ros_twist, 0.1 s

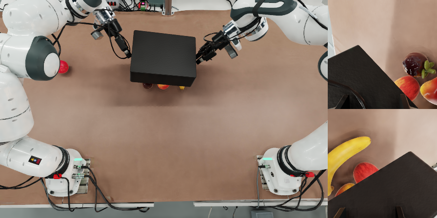R 488 -126 184, -36 74 -58, -84 2 54, 61. L 494 212 211, -63 -49 -61, 65 11 -75, 60. Camera -95 51 1028, 35 -1 -94, -1 -100 1

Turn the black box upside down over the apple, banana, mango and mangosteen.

right_twist: {linear: {x: -0.001, y: 0.003, z: -0.002}, angular: {x: 0.00, y: 0.00, z: 0.00}}
right_gripper: {position: 0.060}
left_twist: {linear: {x: 0.000, y: 0.000, z: 0.000}, angular: {x: -0.02, y: -0.01, z: 0.02}}
left_gripper: {position: 0.060}
